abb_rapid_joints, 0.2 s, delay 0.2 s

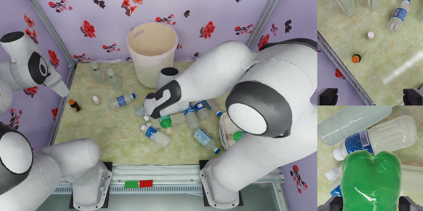R joints 36 1 7 -156 24 151 49, 270 -40 124, -19 10 -98, 28 -95 -15, 58. L joints 15 -30 6 -158 5 126 101, 329 434 285, -2 2 -100, -62 -78 0, 76. Camera -127 -27 938, 48 1 -87, -1 -100 -2
T_ROB_R: MoveAbsJ [36.3,1.3,6.6,-156.2,24.0,151.1,49.3], vmax, fine, tool0;
T_ROB_R: g_MoveTo 57.9;
T_ROB_L: MoveAbsJ [14.8,-30.5,5.9,-157.6,5.1,126.3,100.6], vmax, fine, tool0;
T_ROB_L: g_MoveTo 75.9;

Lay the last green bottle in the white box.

T_ROB_R: MoveAbsJ [26.3,-9.1,0.6,-167.6,18.8,148.8,66.9], vmax, fine, tool0;
T_ROB_R: g_MoveTo 55.1;
T_ROB_L: g_MoveTo 75.7;
